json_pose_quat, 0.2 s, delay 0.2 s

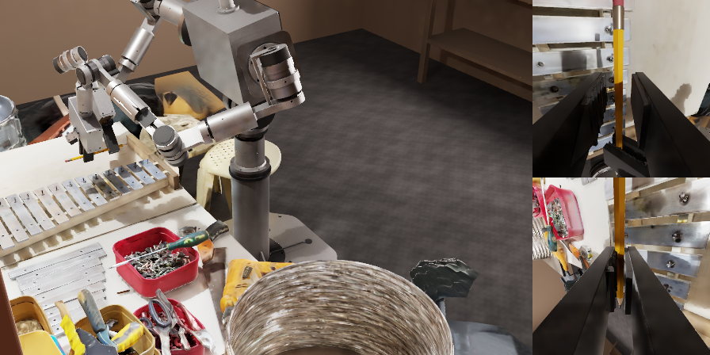R 347 -8 146, -1 64 -77, -1 -77 -64, 6. L 428 -5 152, 0 -34 -94, 1 -94 34, 22. Camera 860 1678 1080, -45 -73 -52, -85 53 0
{"right": {"position": [0.347, -0.008, 0.146], "rotation": [0.339, -0.941, 0.004, 0.008], "gripper": 0.006}, "left": {"position": [0.428, -0.005, 0.152], "rotation": [0.175, 0.985, 0.003, -0.002], "gripper": 0.022}}

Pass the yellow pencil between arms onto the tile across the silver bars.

{"right": {"gripper": 0.003}, "left": {"position": [0.428, 0.001, 0.166], "rotation": [0.173, 0.985, 0.000, -0.003], "gripper": 0.043}}
